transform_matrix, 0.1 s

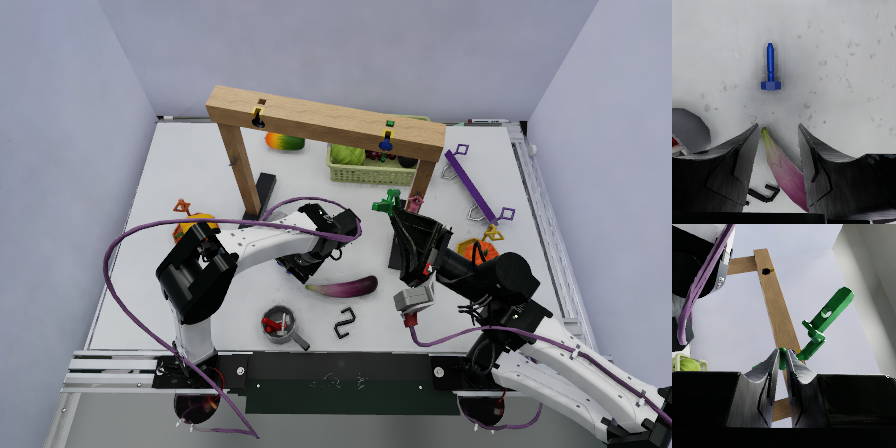R 181 -84 371, 42 87 26, -8 -25 97, 9. L 231 91 55, 29 38 -88, 82 -57 2, 40. Camera -172 21 944, 51 -1 -86, 0 -100 1
right matrix: -0.905 -0.078 0.419 0.181 0.425 -0.246 0.871 -0.084 0.035 0.966 0.256 0.371; gripper: 0.009
left matrix: 0.495 0.819 0.289 0.231 0.728 -0.573 0.376 0.091 0.474 0.024 -0.880 0.055; gripper: 0.040

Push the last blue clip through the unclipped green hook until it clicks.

right matrix: -0.906 -0.077 0.417 0.182 0.422 -0.246 0.873 -0.083 0.036 0.966 0.255 0.369; gripper: 0.000
left matrix: 0.483 0.818 0.314 0.232 0.683 -0.576 0.450 0.108 0.549 -0.003 -0.836 0.051
